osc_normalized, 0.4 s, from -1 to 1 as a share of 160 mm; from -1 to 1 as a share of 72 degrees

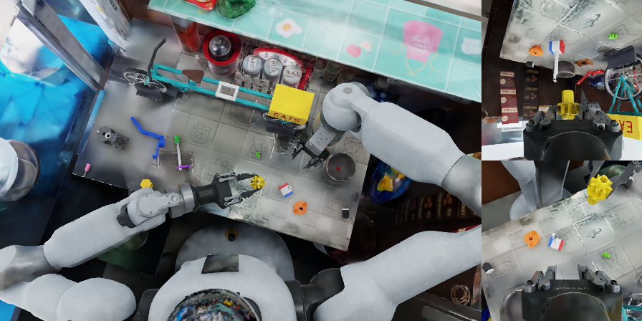R 329 -222 135, -23 23 -95, 70 71 0, 37. L 274 -93 178, 19 -93 -30, 98 21 -4, 37. Camera 160 -41 1182, 17 -1 -98, -6 -100 0

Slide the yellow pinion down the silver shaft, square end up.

[0.000, 0.000, 0.000, 0.000, 0.000, 0.000, 0.25, -0.044, -0.283, -0.050, 0.052, 0.001, -0.091, 0.54]
